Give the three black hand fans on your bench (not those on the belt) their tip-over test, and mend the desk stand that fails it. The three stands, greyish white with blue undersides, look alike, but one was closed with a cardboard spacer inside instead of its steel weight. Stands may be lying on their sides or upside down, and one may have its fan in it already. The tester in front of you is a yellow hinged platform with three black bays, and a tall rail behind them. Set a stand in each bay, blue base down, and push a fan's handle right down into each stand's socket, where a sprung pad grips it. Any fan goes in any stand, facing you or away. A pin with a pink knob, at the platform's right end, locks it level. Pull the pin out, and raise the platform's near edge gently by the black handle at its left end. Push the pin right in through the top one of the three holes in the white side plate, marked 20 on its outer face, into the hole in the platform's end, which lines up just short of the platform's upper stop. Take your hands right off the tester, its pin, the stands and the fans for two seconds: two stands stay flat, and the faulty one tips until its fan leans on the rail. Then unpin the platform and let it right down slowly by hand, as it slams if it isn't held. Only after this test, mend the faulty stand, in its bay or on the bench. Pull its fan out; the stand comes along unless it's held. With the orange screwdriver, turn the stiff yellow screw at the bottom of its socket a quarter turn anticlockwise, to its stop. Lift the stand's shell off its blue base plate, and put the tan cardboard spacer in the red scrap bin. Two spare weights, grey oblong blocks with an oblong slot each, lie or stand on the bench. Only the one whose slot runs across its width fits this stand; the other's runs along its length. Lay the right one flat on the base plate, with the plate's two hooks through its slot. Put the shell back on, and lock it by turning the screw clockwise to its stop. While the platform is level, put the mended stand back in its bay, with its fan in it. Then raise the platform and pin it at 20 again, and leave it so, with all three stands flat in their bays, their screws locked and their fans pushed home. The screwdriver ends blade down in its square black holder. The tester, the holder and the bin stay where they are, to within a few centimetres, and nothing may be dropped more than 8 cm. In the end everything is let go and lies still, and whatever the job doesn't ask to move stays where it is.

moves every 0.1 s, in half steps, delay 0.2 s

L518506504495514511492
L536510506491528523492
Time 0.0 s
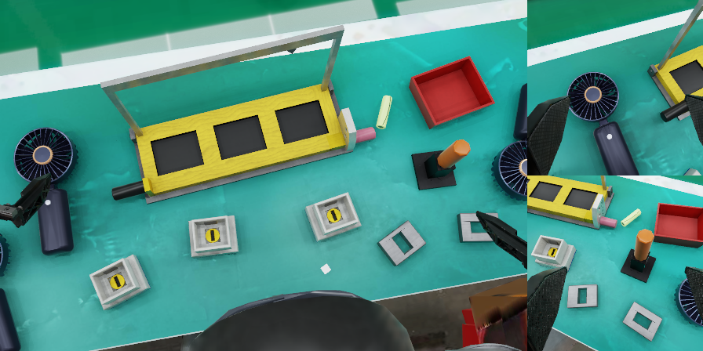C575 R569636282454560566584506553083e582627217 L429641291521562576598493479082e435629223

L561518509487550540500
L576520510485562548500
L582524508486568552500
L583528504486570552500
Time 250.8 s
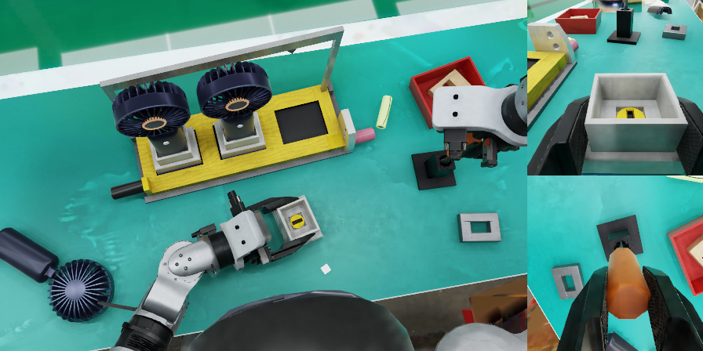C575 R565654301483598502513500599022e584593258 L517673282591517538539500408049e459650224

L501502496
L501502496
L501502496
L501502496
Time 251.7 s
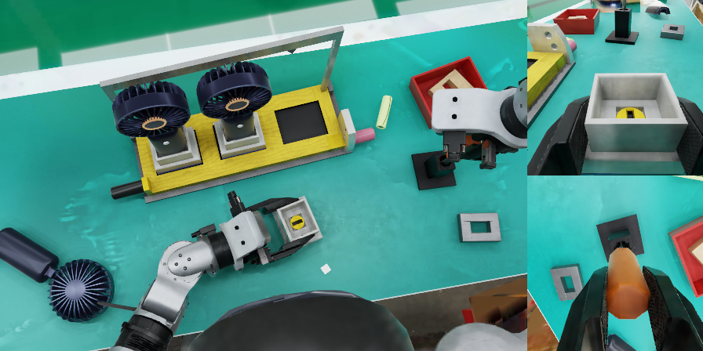C575 R565654300483598502513500599022e584594258 L517673282591517537538500407049e459649224

R500528502 L475484491500500500522
R500528502 L449466489
R502528502 L425448479514508509500
R500528502 L415432485529516517500
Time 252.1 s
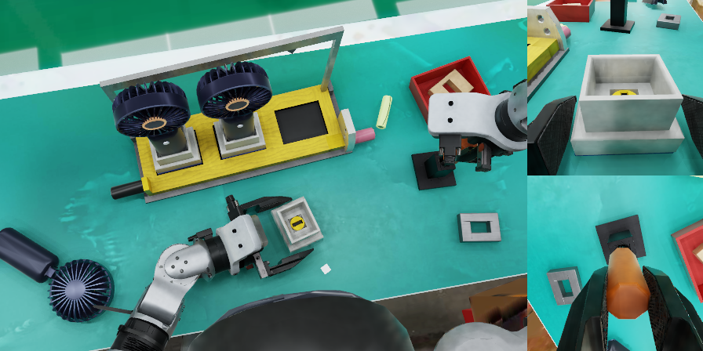C575 R565658300483599502513500599022e583595259 L514677278591523535537497407074e457648223

R500522500 L390440486533524536500
R500518500 L378442488533528544500
R500510500 L366446493531528554500
R500504500 L365448497531528556500
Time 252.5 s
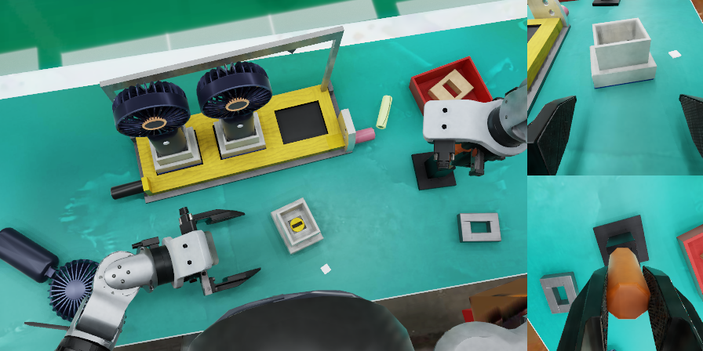C575 R565663300483599502513500599022e583596260 L495673272588539526525508403074e444640218

L367450500528528559500
L365452501525530563500
L356460503521528570500
L356466505517528571500
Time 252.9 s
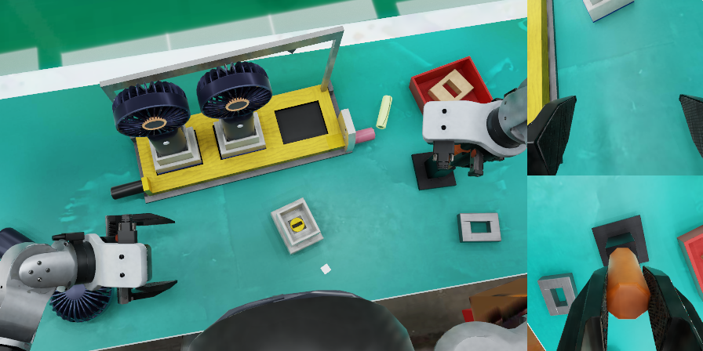C575 R565663301483598503513500599022e583597260 L469668268572568515500521402074e433625218

L356478503514530575500
L354484505512532578500
L366500503508532575500
L378514504503532572500
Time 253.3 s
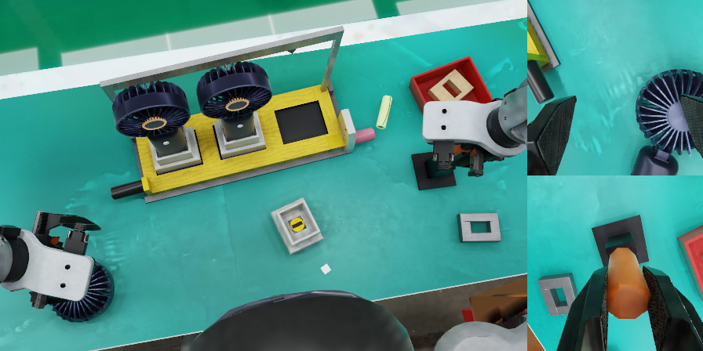C575 R565663301483598503513500599022e583597260 L443665266537593507474518405074e429614219

L415524506500528555500
L443524508501524541500
L475514511504516521500
L491500514506510510500
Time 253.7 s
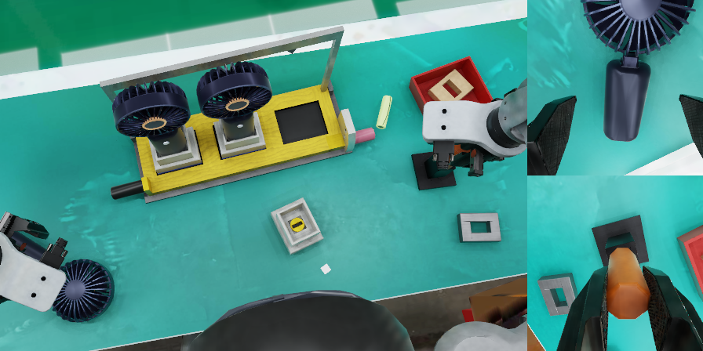C575 R565663301483598503513500599022e583597260 L424669264499600502455501411074e429612221

L504490519508508500500
L506488520509508498500
L506488520509506498500
L506488520509506498500
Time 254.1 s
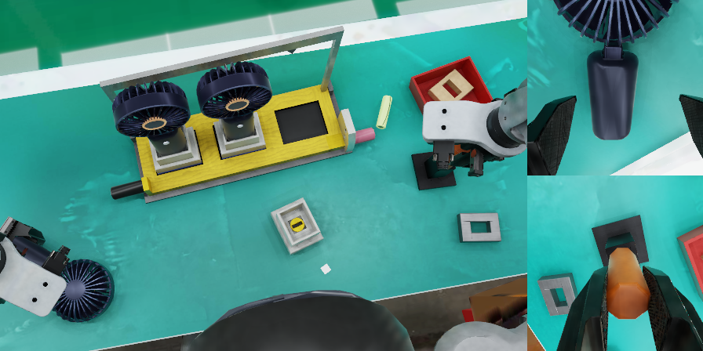C575 R565663301483598503513500599022e583597260 L421671263491600500452495412074e429613222

L506488520509504498500
L506488520511506498500
L504488519511506498500
L506486520509506498500
L504486519509506498500
L504486519509504498500
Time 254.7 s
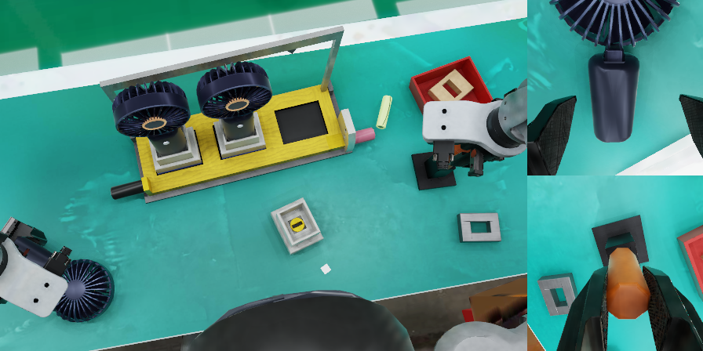C575 R565663301483598503513500599022e583597260 L422672263492600500452496413074e429613222

L502488517509504498500
L504488517509504498500
L504488517509506498500
L507494524513508499489
L509498533516512501489
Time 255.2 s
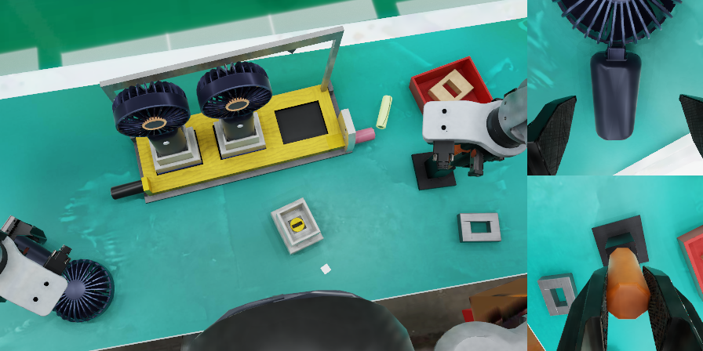C575 R565663301483598503513500599022e583597260 L422671264492600500451496413074e429613222

L510508531516510501494
L507514526513508499500
L504528521511506498500
L500538518509506498500
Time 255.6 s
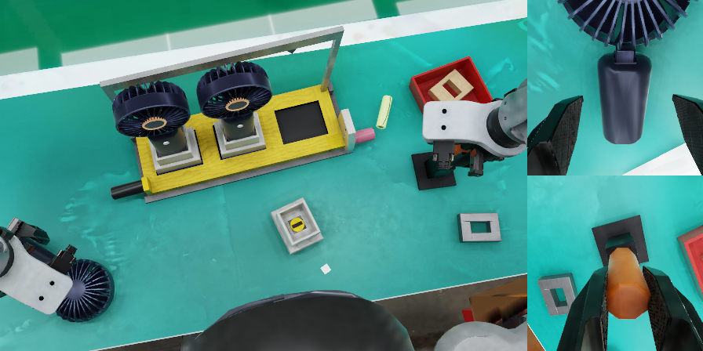C575 R565663301483598503513500599022e583597260 L422674265491600504449498414064e429615222

L499530516506506499500
L499518516506506499500
L500504516506504499500
L504496519509504498500
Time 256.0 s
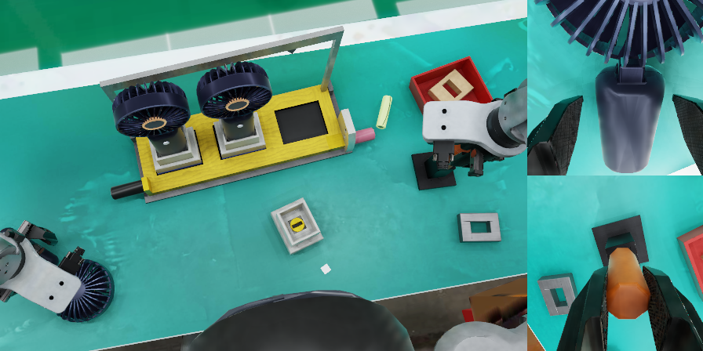C575 R565663301483598503513500599022e583597260 L422681266490599504449499414064e430619223

L506490520509504498500
L506488520509506496500
L506488520509506496500
L506488518507506495500
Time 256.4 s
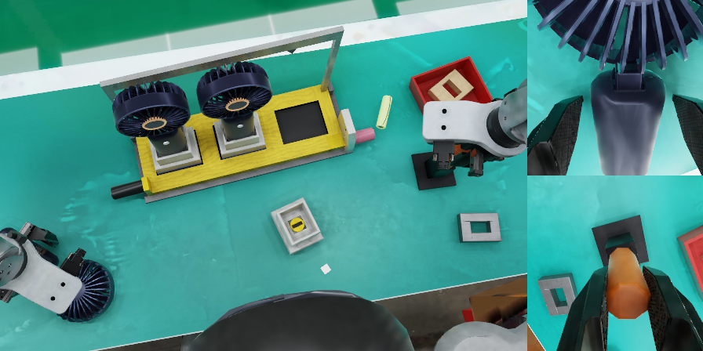C575 R565663301483598503513500599022e583597260 L422682265490599504449498414064e431620223

L504488517507504497500
L504488517507504497500
L504488519509504498500
L504488517509504498500
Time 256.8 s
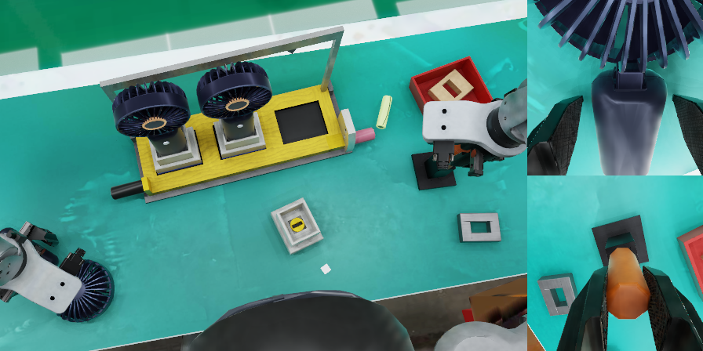C575 R565663301483598503513500599022e583597260 L422682265491599504449499414064e431620224

L506488518509504498500
L506488518507506497500
L506488518507506497500
L506488518507506497500
L504488517507504497500
L504488517507504497500
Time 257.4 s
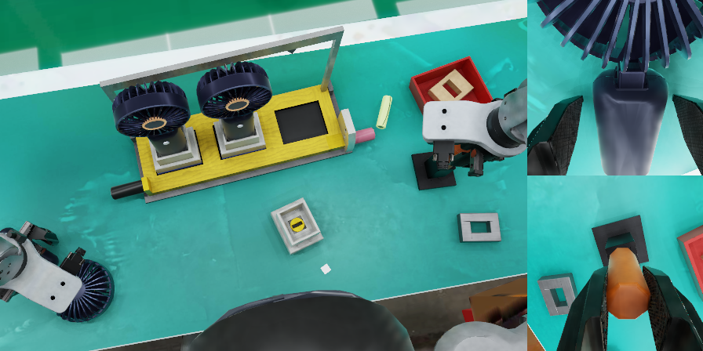C575 R565663301483598503513500599022e583597260 L422682266490599505449499414064e431620224

R500502500498500500540 L504488517507504497500
R500502498498500500540 L504488517509504498500
R500500498498500500540 L506488520509506498500
R502496500500500500526 L506488520509506498500
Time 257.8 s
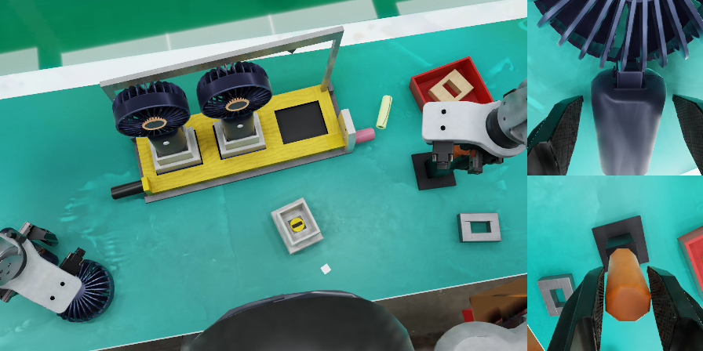C575 R565664301483598502513500599038e583597260 L421682265490599504449498414064e431620224

R502496500500500500512 L506488518507506497500
R502496500500500500505 L506488520509506498500
R502496500 L506488518507506495500
R502496502 L506488520509504496500
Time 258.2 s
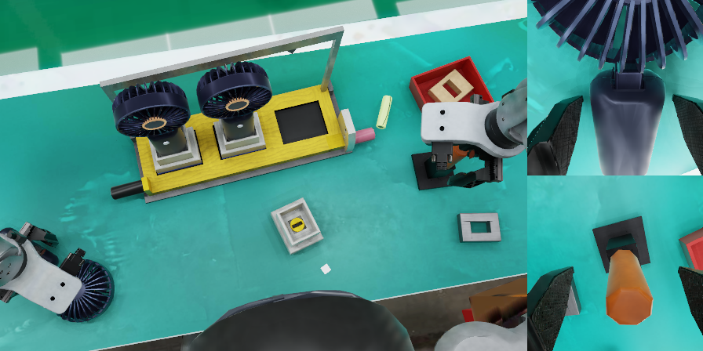C575 R565664300483598502513500599074e583597261 L421682265490599504449498414064e431620223

R502496502 L506488520509504498500
R504466501 L506488520509504498500
R504436501502502500500 L506488518507506497500
R472452498500488520500 L506488518507506497500
